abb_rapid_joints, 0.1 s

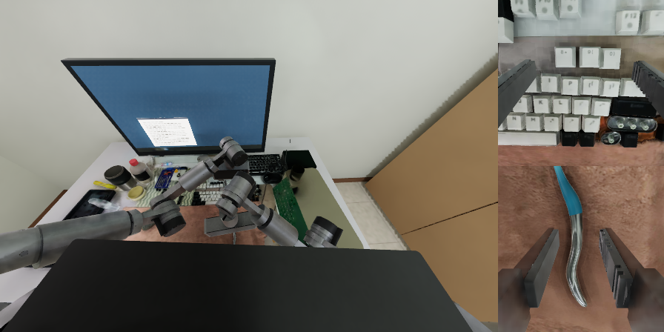R joints 140 -122 -138 -72 17 120 51, 318 55 64, 13 3 -99, 21 -98 0, 27. L joints -127 -114 137 -68 -8 106 -58, 550 86 47, 11 2 -99, 9 -100 -1, 66. Torso joints 568. Base. Head 0 50. Camera 145 -3 666, 66 1 -75, 3 -100 1
T_ROB_R: MoveAbsJ [140.3,-122.3,-137.5,-72.0,17.0,120.1,51.2], vmax, fine, tool0;
T_ROB_R: g_MoveTo 26.8;
T_ROB_L: MoveAbsJ [-127.5,-113.6,137.0,-67.6,-8.2,106.0,-57.9], vmax, fine, tool0;
T_ROB_L: g_MoveTo 66.0;
Set_torso [567.7];
Set_base [0.0,0.0,0.0];
Set_head [0.0,49.9];

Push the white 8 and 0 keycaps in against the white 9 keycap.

T_ROB_R: MoveAbsJ [144.0,-123.3,-136.4,-72.5,19.4,122.8,52.7], vmax, fine, tool0;
T_ROB_R: g_MoveTo 27.2;
T_ROB_L: MoveAbsJ [-128.5,-113.7,136.4,-71.4,-8.8,110.5,-58.3], vmax, fine, tool0;
T_ROB_L: g_MoveTo 66.2;
